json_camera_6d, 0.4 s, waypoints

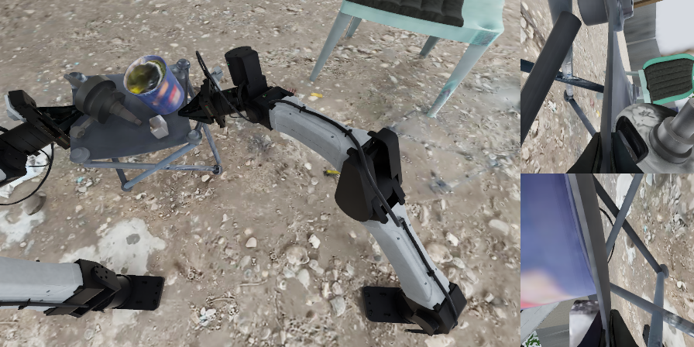R -188 -151 492, -98 18 13, 19 42 88, 4. L -442 -155 487, 57 -69 45, 25 -38 -89, 7. Camera 573, 0 -45 -90
{"right": {"position": [-0.188, -0.151, 0.492], "rotation": [-0.104, -0.888, 0.448, 0.194, 0.424, 0.885], "gripper": 0.004}, "left": {"position": [-0.442, -0.155, 0.487], "rotation": [-0.783, -0.620, 0.045, 0.249, -0.379, -0.891], "gripper": 0.007}}

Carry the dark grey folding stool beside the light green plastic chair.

{"right": {"position": [-0.060, -0.169, 0.506], "rotation": [0.017, -0.838, 0.546, 0.245, 0.533, 0.810], "gripper": 0.000}, "left": {"position": [-0.319, -0.217, 0.483], "rotation": [-0.737, -0.668, 0.104, 0.234, -0.396, -0.888], "gripper": 0.000}}
